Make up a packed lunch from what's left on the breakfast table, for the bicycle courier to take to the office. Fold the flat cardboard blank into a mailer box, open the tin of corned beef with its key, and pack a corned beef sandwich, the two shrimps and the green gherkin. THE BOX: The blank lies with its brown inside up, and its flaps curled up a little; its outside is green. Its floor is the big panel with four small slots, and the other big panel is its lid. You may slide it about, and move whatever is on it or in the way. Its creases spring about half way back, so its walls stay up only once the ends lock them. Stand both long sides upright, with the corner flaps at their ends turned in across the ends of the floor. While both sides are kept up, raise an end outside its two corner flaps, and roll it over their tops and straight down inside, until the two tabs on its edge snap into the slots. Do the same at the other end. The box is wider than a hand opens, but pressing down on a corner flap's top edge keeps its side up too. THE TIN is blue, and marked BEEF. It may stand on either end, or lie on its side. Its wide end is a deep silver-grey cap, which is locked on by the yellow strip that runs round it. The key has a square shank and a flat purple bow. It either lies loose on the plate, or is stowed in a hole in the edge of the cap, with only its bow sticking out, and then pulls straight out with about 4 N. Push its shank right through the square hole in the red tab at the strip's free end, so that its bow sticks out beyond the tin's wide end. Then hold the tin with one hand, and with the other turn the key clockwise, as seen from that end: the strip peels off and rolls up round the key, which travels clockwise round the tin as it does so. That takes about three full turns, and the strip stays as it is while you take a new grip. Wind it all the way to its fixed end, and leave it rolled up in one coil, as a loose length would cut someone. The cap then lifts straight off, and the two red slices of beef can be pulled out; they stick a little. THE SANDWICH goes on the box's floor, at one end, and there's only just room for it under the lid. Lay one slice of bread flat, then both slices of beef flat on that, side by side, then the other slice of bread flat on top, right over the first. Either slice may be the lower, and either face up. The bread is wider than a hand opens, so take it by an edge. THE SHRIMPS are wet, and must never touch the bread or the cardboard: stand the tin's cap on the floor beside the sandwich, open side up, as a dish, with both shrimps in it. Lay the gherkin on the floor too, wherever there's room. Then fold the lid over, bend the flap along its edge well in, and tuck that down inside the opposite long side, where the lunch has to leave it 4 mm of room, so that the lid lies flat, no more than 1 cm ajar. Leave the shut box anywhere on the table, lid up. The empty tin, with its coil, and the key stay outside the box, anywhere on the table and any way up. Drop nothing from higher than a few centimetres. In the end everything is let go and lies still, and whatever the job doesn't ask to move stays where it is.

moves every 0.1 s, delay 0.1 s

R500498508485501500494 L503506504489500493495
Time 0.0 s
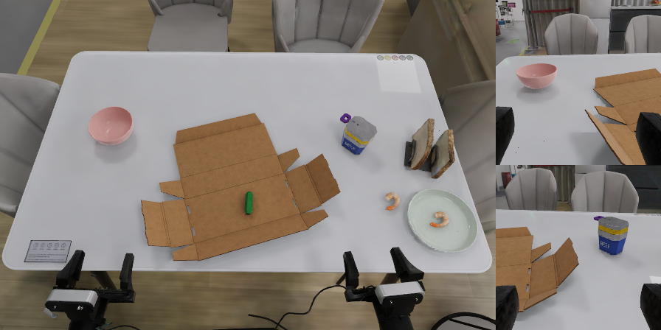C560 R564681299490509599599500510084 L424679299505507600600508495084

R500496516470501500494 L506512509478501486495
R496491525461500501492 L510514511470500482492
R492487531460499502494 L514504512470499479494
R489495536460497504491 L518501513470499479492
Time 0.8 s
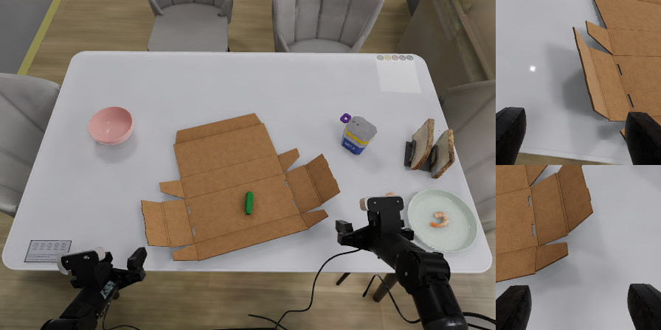C560 R559684318484579559599512509064 L431694303514564575596473505066

R481529535458491512493 L532506510468496481494
R481535530462490515491 L535507509467496482492
R481538525464489518494 L537509507466496482494
R485520510477491514500 L540510505464495483492
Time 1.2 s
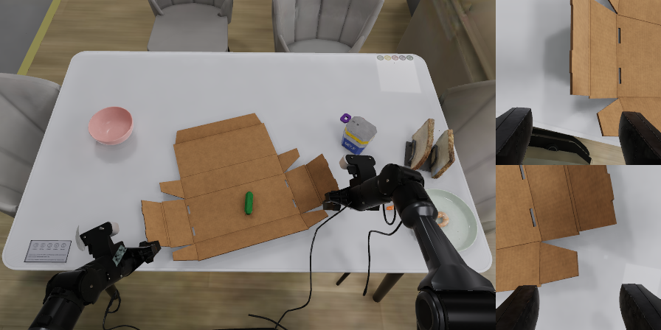C560 R554699335472595517596527507053 L439699306524585548589462524057

R489499496488494510500 L541511502463495483494
R491482488495496507500 L531503499475497487500
R492477487497496506500 L521494496487499491500
R492478486497497505500 L514488495494501494500
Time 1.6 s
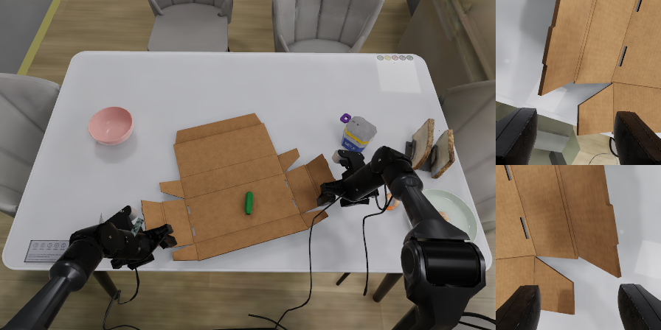C560 R553706339466594504594534506052 L447706308532592520582462543051

R492479485497497505500 L512487495496502495500
R493481486497497504500 L512487494497502496500
R495486488497497503500 L512487493497502496500
R496492491497498502500 L510489493497502496500
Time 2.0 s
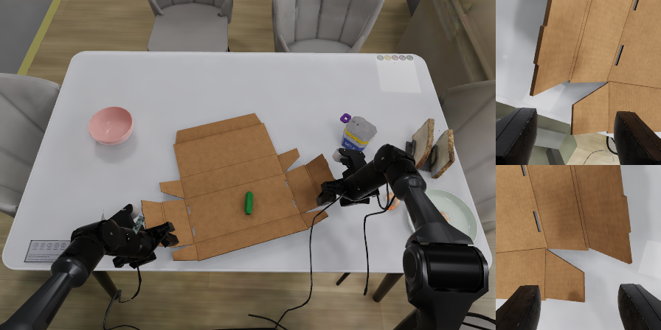C560 R552703338463593503593536508052 L449706309534592519581461544051

R498497493497499501500 L506492494498501497500
R499499496 L503495496
L501497498
hold
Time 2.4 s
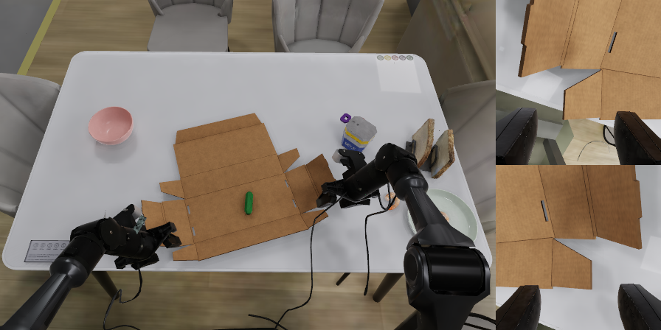C560 R552701336462593501592538508052 L451704307536592516581460544051

hold
hold
hold
R495510499497500500500 L506511501
R489520499494500501500 L512521503
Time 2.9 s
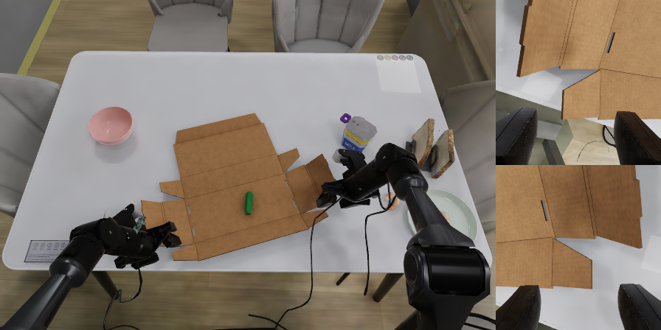C560 R551701336462593500592538508052 L451703307537592516581460543051

R486528498495499500500 L514528504
R484532498497499500500 L512532504
R485532499 L510531504
R485532498 L510531504
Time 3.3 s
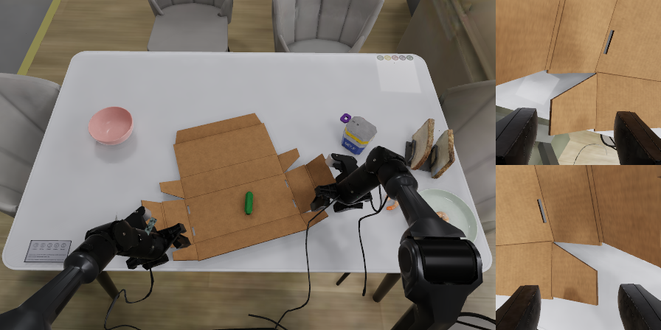C560 R548708335462592497592538506052 L456710309538591517580459544051

R484519499 L510518505
R483506499 L511505507
R482493501 L510492508
R483487503 L509485511
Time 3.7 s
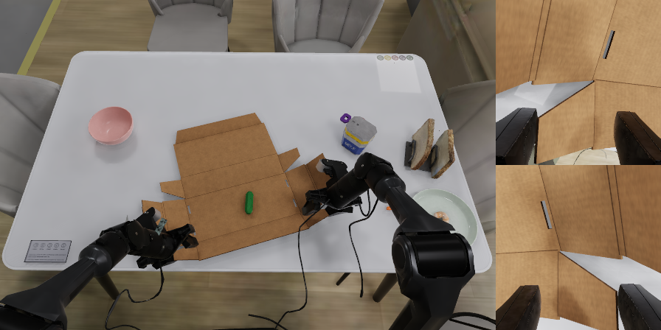C560 R543712335462592496592538506052 L460714311538591517580459544051

R482483502 L509484510
R482483500 L510485508
R491490498499499500478 L504493503499501501478
R499497498500499499478 L497501499499501501478
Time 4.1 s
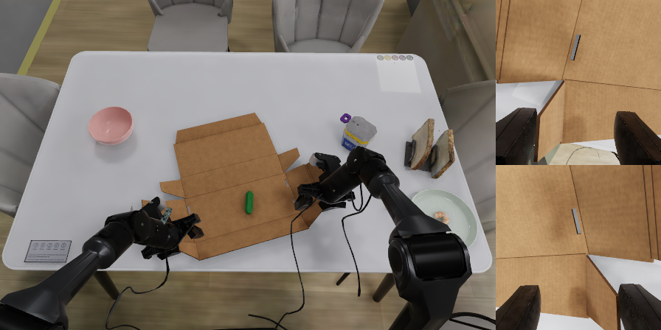C560 R538707337461592496592539505046 L463708314538591517580459544045

R506503498500499499470 L492507496499501501470
R510506499500499499479 L489509495499501501479
R509506499500499499482 L491508496499501501481
R505505498500498499491 L494506497500500501491
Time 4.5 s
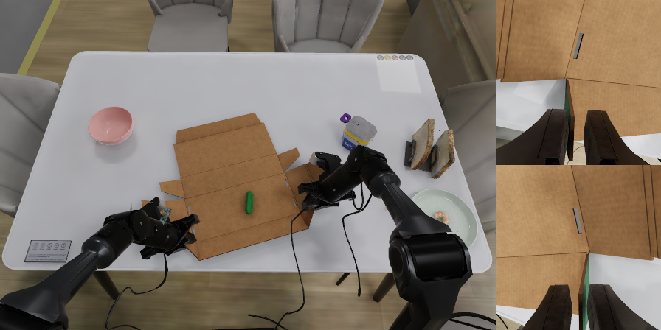C560 R539707337461592497592539505006 L462709313538591515580459544007

R502505497 L496504498
R498504497 L499502500
R498504497 L499502500
R497504496 L499502500
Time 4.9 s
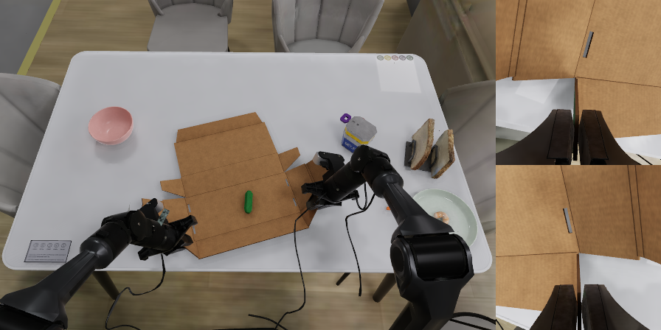C560 R541707337462592497592538505003 L461710313537592515581460544003

R496504489499502500499 L495502501501504501498
R495504481499506500499 L492501502501508501498
R494504475499509501499 L490501503500511501498
R494504472498510501499 L490501504500514500498
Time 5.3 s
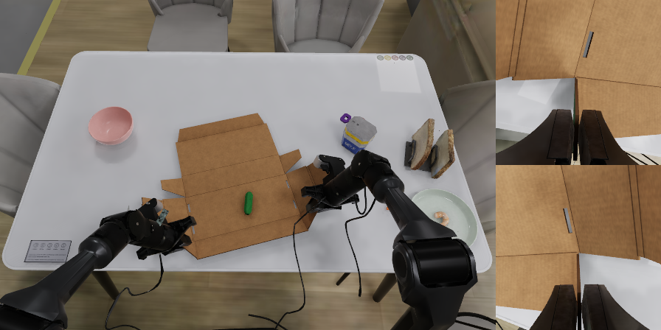C560 R541708334462593499592538502003 L460710313538592514582460540003

R494504472498510500499 L491501505500514500498
R493504472498509500499 L491501504499515500498
R493504472498509500499 L490500504499515501498
R494504472498509501499 L490500504500516501498
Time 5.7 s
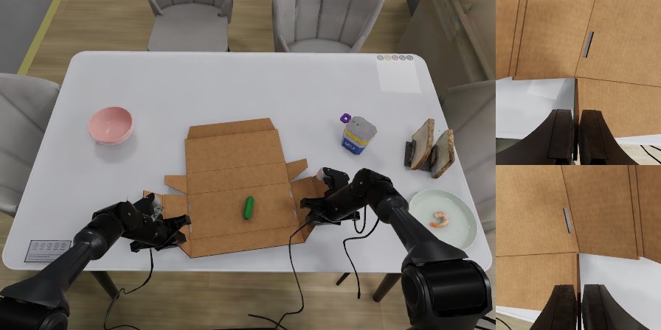C560 R539708326462592504592538491003 L456710315539591510586460530003

R494504472498509501499 L493500502500512501498
R494504473498508500499 L496500500500508501498
R495504481498505500499 L498500500500505500498
R496504489497502500499
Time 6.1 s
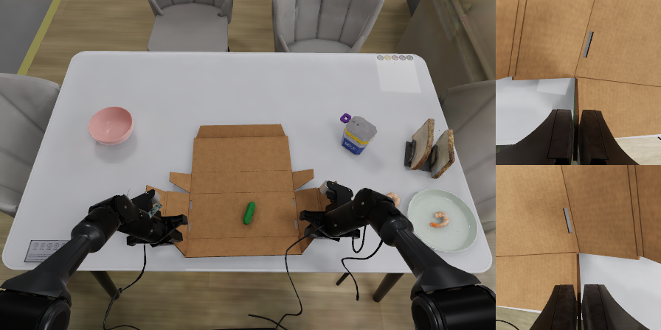C560 R538708318462592509590539482003 L454710316540592506589460520003

R497503494497501500525 L499500501499501500524
R497503495497500500525 L500500501499501500524
R498503497498500500516 L500500500499500500516
R500503500
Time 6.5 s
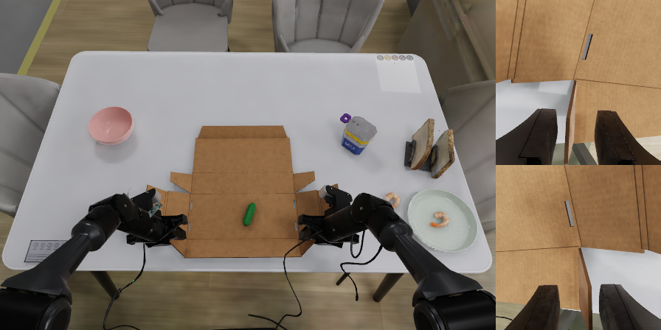C560 R537708316462592507590539480026 L454710316540592506590460519025

R501502501
R501502501
R501502501
R506489500500501500512 L494487498500501500513
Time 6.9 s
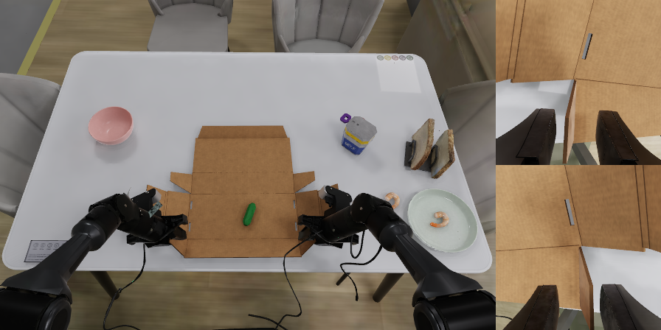C560 R537708315462592507590539480026 L454710316540592505590460519026

R512476500500500500512 L489475498500501500513
R516465499500500500518 L485465498500500500518
R519460500501500499513 L484460497501500500513
R514473499501500498506 L489472497501499500506
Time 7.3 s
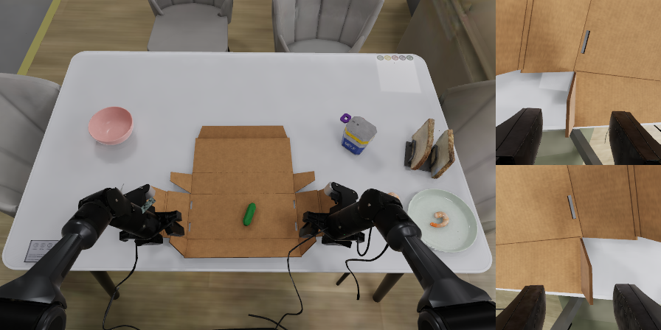C560 R539701315461592506590539479047 L451703316540591504590460518047

R509486499 L494485497
R505494500 L498495498
R504496502 L499497499
R504496503 L499497500
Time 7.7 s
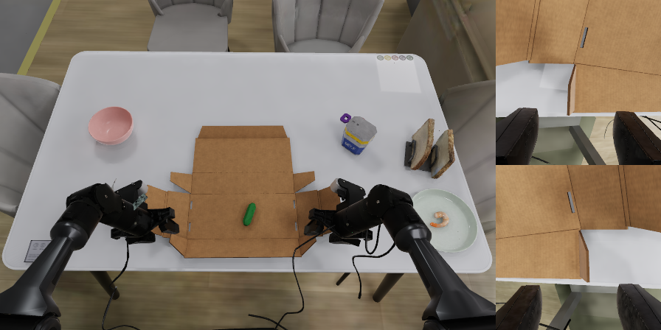C560 R541697314462592506590538479050 L449698315540591504590460518050

R503497502 L499497500
R502498501 L499498500
hold
hold
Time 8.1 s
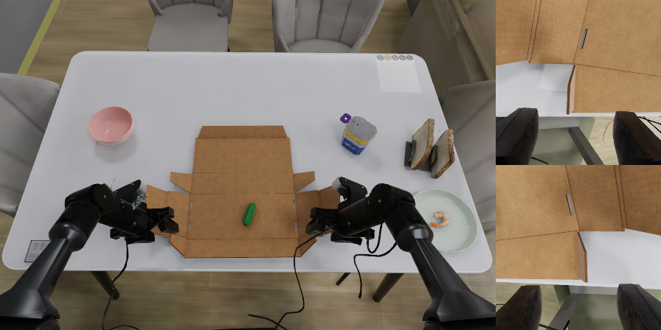C560 R542696315463592507590538479050 L449698315540591505590460519050

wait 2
R500487526509498502500 L501487525508502499500
R499473552517496503500 L501474551517504498500
R501469572523494504500 L499470572522506497500
R501472579524493504500 L498473580524508497500
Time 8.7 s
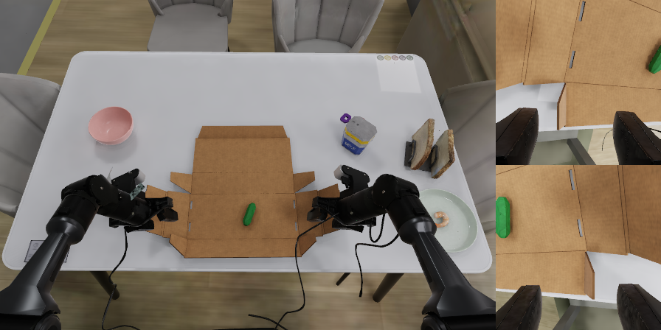C560 R543690324461591515590541486050 L449692324541590513590457513050

R506493580520492503500 L494493581520508498500
R511510580517493502500 L491510581517508498500
R514537565510494502500 L488537566510507498500
R514554551504495502500 L487554552504506498500
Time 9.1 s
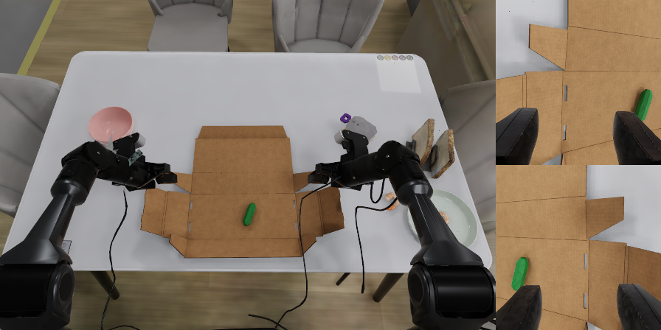C560 R545691348456586527589545503050 L446693349545586524589454497050

R508538530503497502500 L492538532503504499500
R503514517504499501500 L497514518504502499500
R499494510505500501500 L501494511506500499500
R498488508505501501500 L502487510506500499500
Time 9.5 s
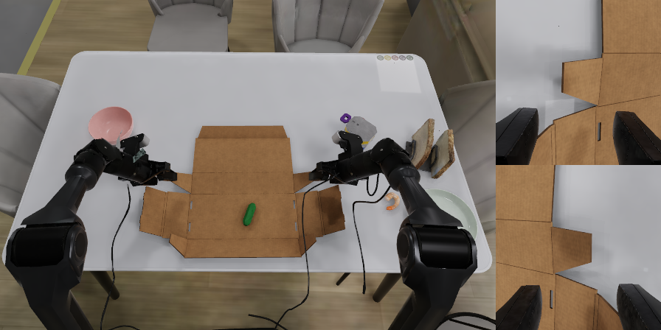C560 R549705357455586524589545506050 L443708357547586520588453494050

R497489506505501502500 L502488508506500499500
R498491505504501502500 L502488507505500499500
R498492504503501501500 L501490506504499500500
R499493503 L500491504503499500500
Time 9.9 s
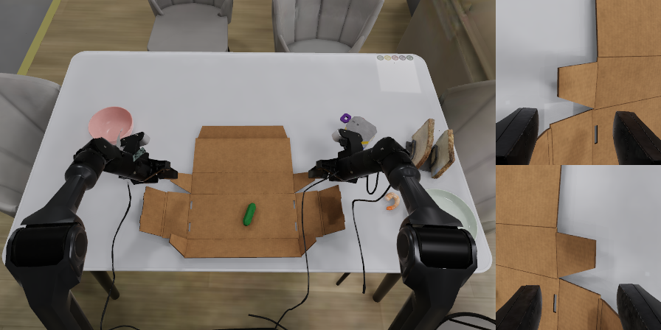C560 R548704358454585525588546507050 L443707358548585522588453492050

R500494502 L500493503
R500496501 L501496501
R500498501 L501498501
hold
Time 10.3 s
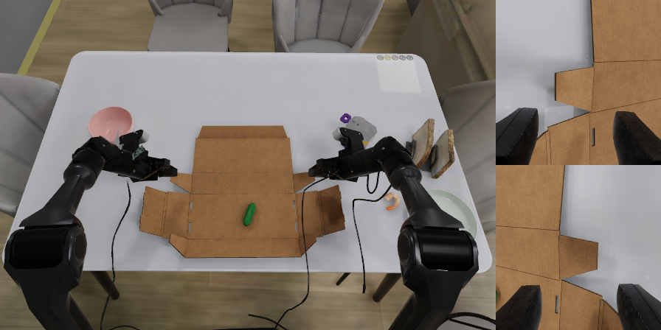C560 R548703358454584527588546507050 L443705359548585524588453492050

hold
hold
R494509507 L505510506
R489519515501499500500 L510521512
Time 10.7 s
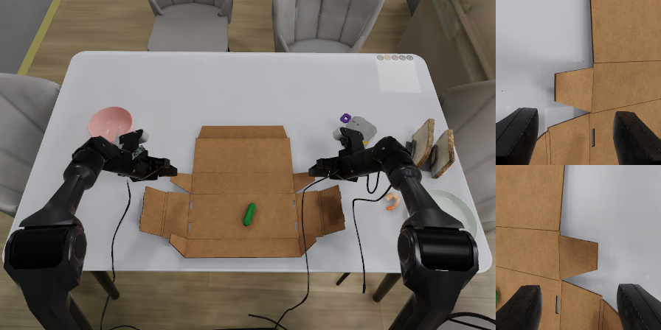C560 R548703358454584527588546507050 L443705359547585524588453492050

R484526515 L514528512
R481530511 L517532509
R481529508 L518531507
R482527507 L517530507
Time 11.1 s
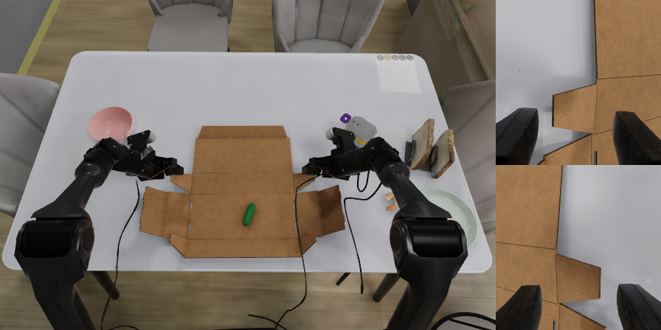C560 R544710363454584528588547506050 L447712363547584525588453493050

R482515504 L517518503
R482504500 L518506500
R484492497 L516494497
R485486496 L515488495
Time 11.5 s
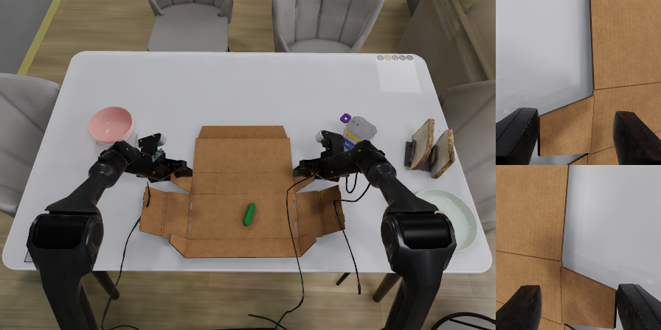C560 R539714364454584528588547506050 L452717364547584525588453493050

R484482495 L516484494
R483480494 L517481494
R481481494 L518482493500501500500
R481483493 L519484492
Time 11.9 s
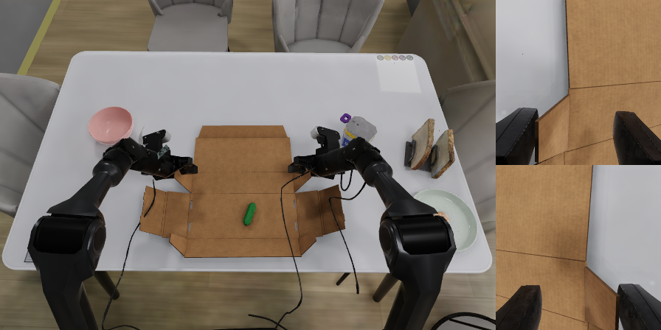C560 R535709364454584530588547505050 L456712364547584526588453494050

R494478490 L506479491
R509473488 L492474489
R518469487 L482469488
R524468488 L477467488
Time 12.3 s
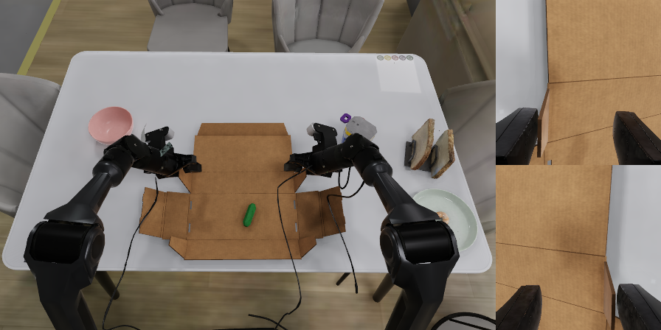C560 R533702362453584528588547507050 L458705362548584526587452493050

R518479491 L482479491
R510490494 L489491494
R504499496 L495500497
R503502497 L497503498
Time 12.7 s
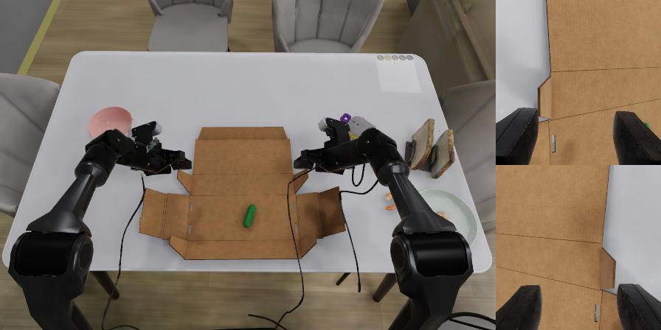C560 R537695360453583529588547507050 L454697360548584526587452492050

R503502498 L498502498
R503501498 L498502498
R502501498 L498502499
R502501499 L498501499
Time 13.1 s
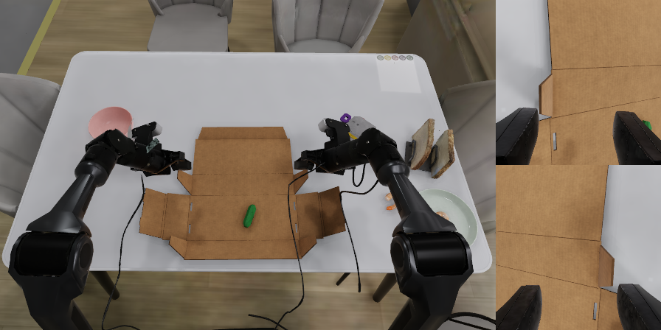C560 R538695359453584528588547508050 L454698359548584525588452492050

hold
hold
hold
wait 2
R486511478500490490500 L523503493497500509512
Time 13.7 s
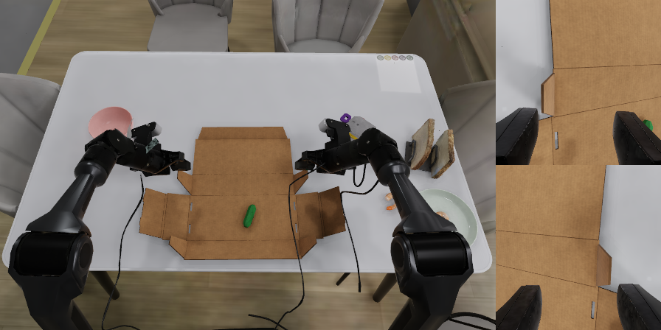C560 R538695359454584527588546508050 L453698359548584525588453492050

R471522455500480479500 L545506487494500518512
R465527441502472472500 L560513479495499525517
R467527439504469470500 L562521474497497528512
R476522446509468471500 L553533470500495529517
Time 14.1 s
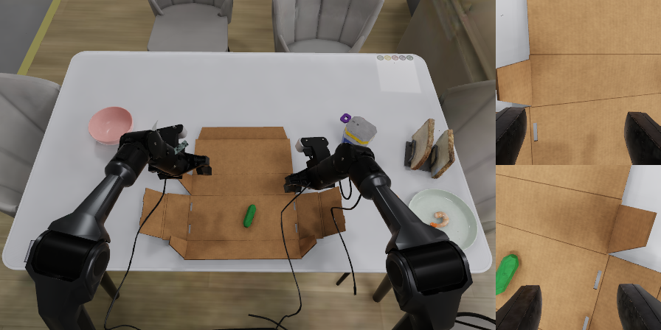C560 R530700344467593518592527529050 L467699354531593520595470494069

R482519452512467472500 L546539470504494529512
R485514458515466475500 L527528482505496520506
R487512462517465476500 L510515494504498512500
R486508466519463479500 L497505503503500506500
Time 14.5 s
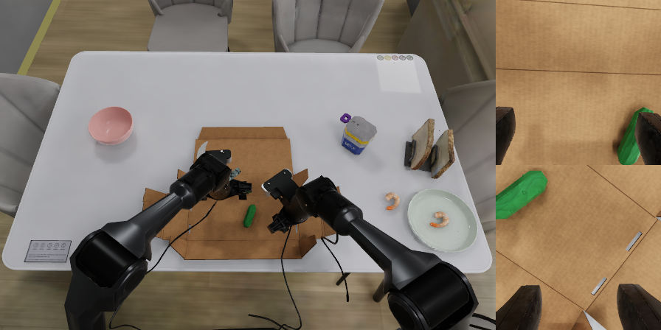C560 R523704326487597521577496563050 L483708344505598521600495499083

R485506469520462481500 L493502506503501505500
R483504471520460484500 L494502506503501504500
R481503472521459485500 L494502505503501504500
R479502471521458488500 L496502504502501503500
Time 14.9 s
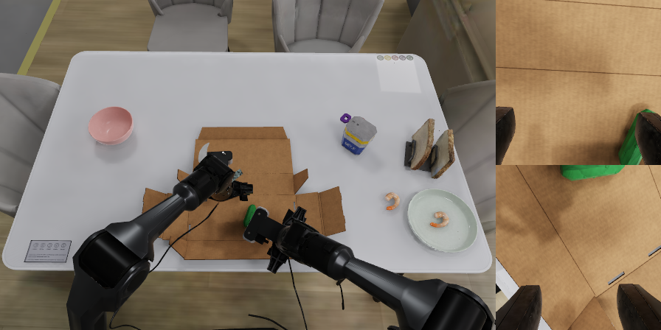C560 R518704313493593536542470586050 L482709344503598522600497500083

R477501470521457489500 L498502503
R483502482515470493500 L499502502
R489503494509483495500
R495505502505492497500
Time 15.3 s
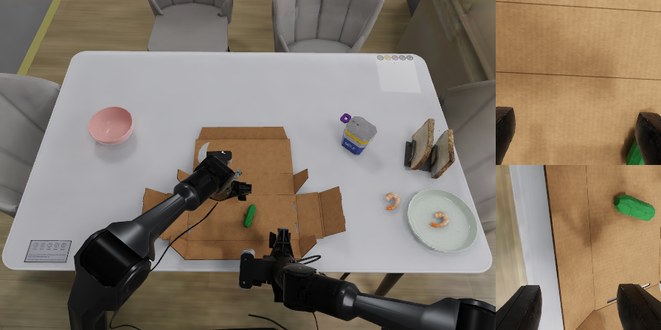C560 R513703303484586548507452588050 L481709345501597523600500499083

R497506502503494496500
R497507502503495496500
R497507502503495496500
R498507502502496497500
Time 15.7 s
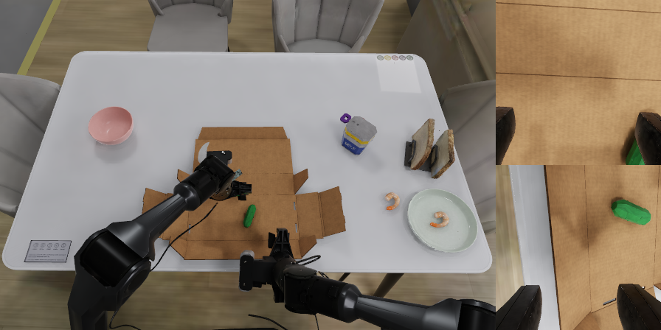C560 R513703304483585549504451587050 L482709345501597523600499499083

R499506501501497497500
R499504501
hold
hold
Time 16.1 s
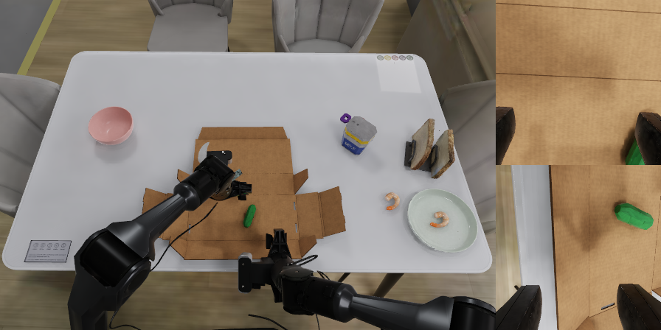C560 R512704304484585550500449586050 L482709345501597523600499499083

hold
hold
R500508504 L500515500
R499517508 L500530500
R499516507 L500528499
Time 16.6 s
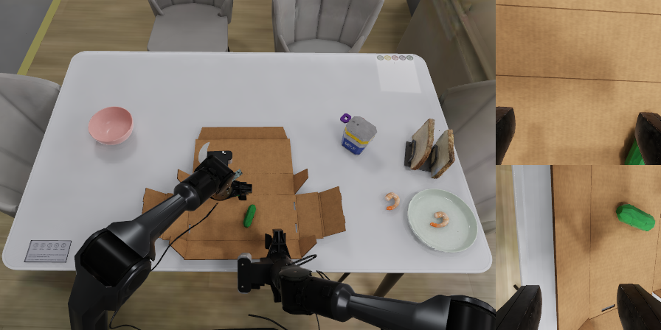C560 R512706304484585550499449586050 L482711345501597524600499499083

R502518509 L499529498
R502520512 L499529498
R503523515 L499528499
R503523516 L499526498
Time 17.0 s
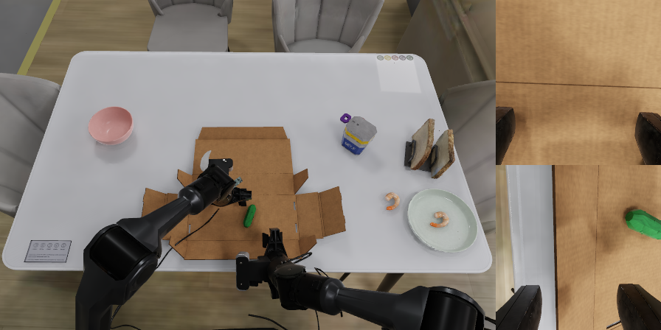C560 R511712307483585550498449586050 L482721345501597524600499499083

R504513513 L499516498
R504503511 L499513497
R504494509500502501493 L498513496
R504490509500502500493 L498513496
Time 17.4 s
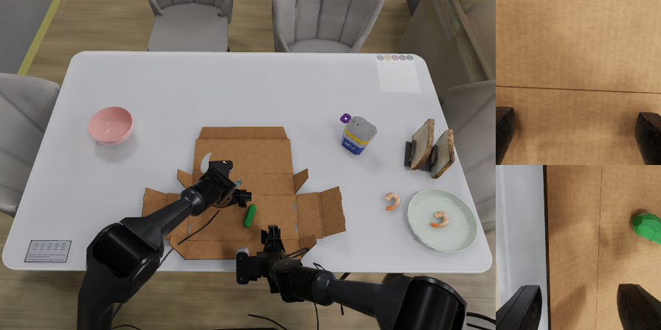C560 R511717311482585549498449586049 L482722346501597525600499499083

R503488508500502501484 L498513496
R502486508500502501487 L498513495
R502484509501503502479 L498513495
R501484510502503502484 L498513494497499501500
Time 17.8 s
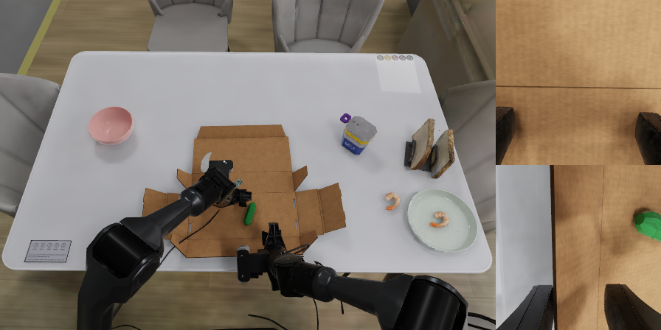C560 R511716312483586548496451587028 L482722347502596526600499498083

R500486507502503503484 L498513493497499501500
R499489504502503503491 L497512493497499501500
R499490503501503503490 L497513493496499501500
R500492502501503503492 L497513493496499501500
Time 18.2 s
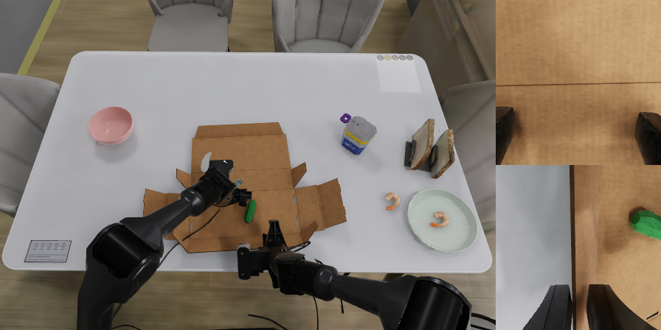C560 R512714313484586549495450586008 L482722347502596527600498498083

R501495501500503503495 L497513493496499501500
R502500498499503502500 L497512493496499501500
R503501496498503502500 L497513493496499501500
R503501496498503502500 L498513493496499501500
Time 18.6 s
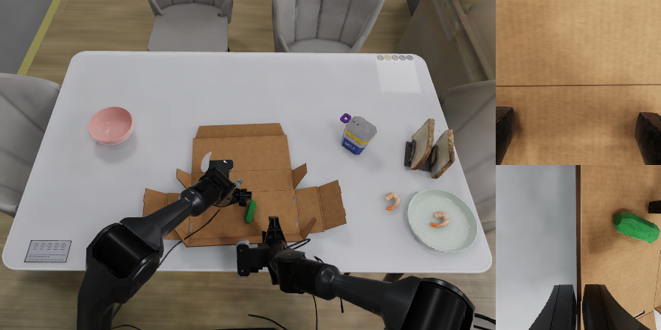C560 R511712315483584551496448585003 L482722347502596527600498498083

R503500499491503502498 L498513492496499502500
R502499502484503501498 L498512493497499501500
R502498503478502501499 L497512493497499501500
R502499503476502500499 L497513493496499501500
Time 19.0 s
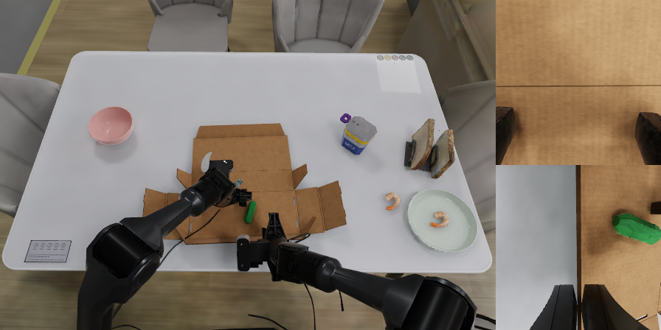C560 R511712316482588543497455589003 L482722347502596527600498498083

R502500503475502500499 L497513493496499501500
R503501502475502500499 L497512493496499501500
R503502502474502500499 L497512493496499501500
R504502501474502500499 L497513493496499502500
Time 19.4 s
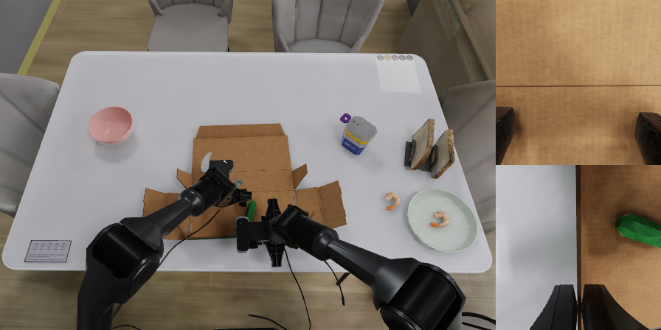C560 R511710319483596521496478598003 L482722347502596527600498498083

R504506499479502500499 L498513493496499501500
R504509497484502500499 L497512493496499501500
R504510495488502500499 L497512493497499501500
R504510494491502500499 L497513493496499501500
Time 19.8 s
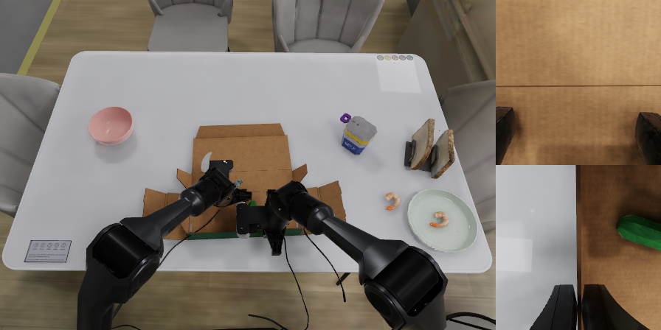C560 R511710321483598504496495600003 L482722347502596527600498498083

R504510494493502500499 L497513493496499502500
R504510494494503499499 L497512493496499501500
R503510494494503499499 L497512493496499501500
R503510493494503499499 L497513493496499502500
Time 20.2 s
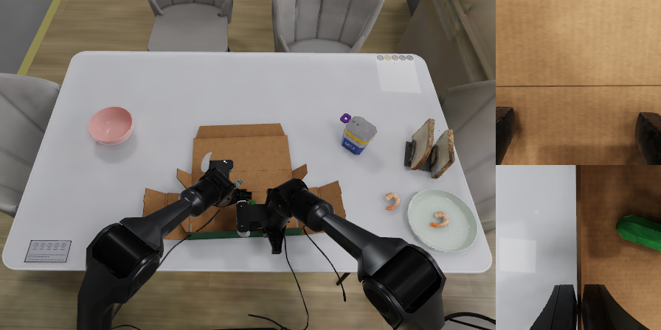C560 R511710321483598502496497600003 L482722347502596527600498498083

R503510494494503499499 L498513493496499502500
R503510494494503499499 L498512493496499501500
R504510494494503499499 L497512493496499501500
R503510494494503499499 L497512493496499501500
R503510494494503499499 L497513493496499502500
R503510494494503499499 L497513493496499502500
R503510494494503499499 L497512493496499501500
R503510494494503499499 L497512493496499501500
R503510494494503499499 L497490493496499502500
R503510494495503499499 L497467493497499501500
R503510494495503500499 L491457498496508502500
R503510494494503499499 L488448508498518502500
R504510493494502499499 L484450517501530501500
R504510493494503499499 L479458520501536501500
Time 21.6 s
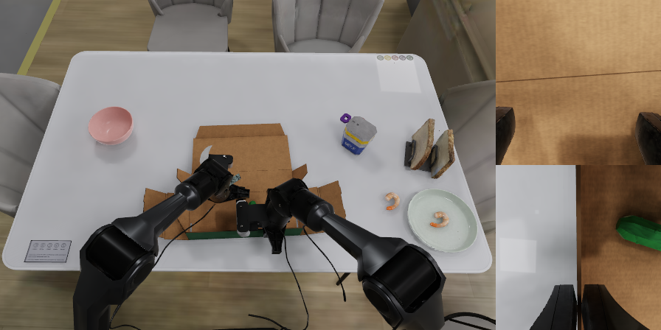C560 R511710321483598502496497600003 L480714347502598521599501487083

R503510494494503499499 L477465518501540501500
R504510493494503499499 L477468516502542501500
R504510493494503499499 L477471514503543500500
R503510494494502499499 L478472513504543499500
